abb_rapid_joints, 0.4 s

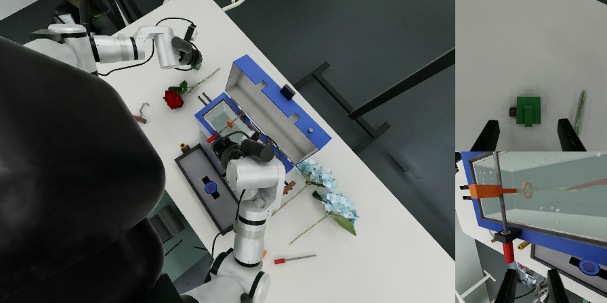R joints -39 -24 28 -113 -54 90 -40, 271 12 220, -6 54 -84, 6 -83 -55, 31. L joints -30 53 -27 -72 25 47 27, 422 456 82, 45 28 -85, 54 -84 1, 61. Camera 202 -124 894, 12 18 -98, 82 -58 0
T_ROB_R: MoveAbsJ [-39.0,-24.3,27.6,-112.9,-54.5,89.6,-39.7], vmax, fine, tool0;
T_ROB_R: g_MoveTo 31.1;
T_ROB_L: MoveAbsJ [-30.3,52.7,-27.0,-72.3,25.1,46.6,27.4], vmax, fine, tool0;
T_ROB_L: g_MoveTo 61.5;

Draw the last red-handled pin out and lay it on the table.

T_ROB_R: MoveAbsJ [-41.8,-21.1,30.1,-111.8,-53.1,88.3,-37.9], vmax, fine, tool0;
T_ROB_R: g_MoveTo 32.3;
T_ROB_L: g_MoveTo 61.7;
